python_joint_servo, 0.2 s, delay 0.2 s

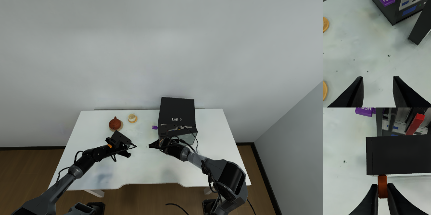R joints 58 96 -69 -30 46 52, 325 -55 171, 49 8 -87, 16 -99 -1, 10. L joints -9 73 -44 -30 26 36, 309 147 197, 56 -42 -71, -60 -80 1, 30. Camera -51 -34 945, 64 -2 -77, -3 -100 1
right.servo_j([1.010, 1.671, -1.212, -0.520, 0.804, 0.914])
right.gripper.move(0.010)
left.servo_j([-0.158, 1.270, -0.775, -0.520, 0.459, 0.629])
left.gripper.move(0.030)

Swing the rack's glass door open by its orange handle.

right.servo_j([0.975, 1.437, -0.936, -0.377, 0.677, 0.557])
right.gripper.move(0.006)
left.servo_j([-0.160, 1.270, -0.776, -0.520, 0.460, 0.629])
